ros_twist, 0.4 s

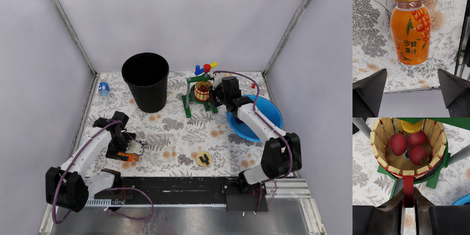R 395 -158 189, 72 37 -59, 46 -89 -1, 12. L 156 294 101, -1 -5 -100, -98 19 0, 80. Camera -177 8 961, 51 1 -86, 1 -100 -1

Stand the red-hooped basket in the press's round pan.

right_twist: {linear: {x: 0.021, y: 0.008, z: -0.004}, angular: {x: 0.03, y: -0.08, z: 0.02}}
right_gripper: {position: 0.000}
left_twist: {linear: {x: 0.000, y: 0.000, z: 0.000}, angular: {x: 0.00, y: 0.00, z: 0.00}}
left_gripper: {position: 0.080}
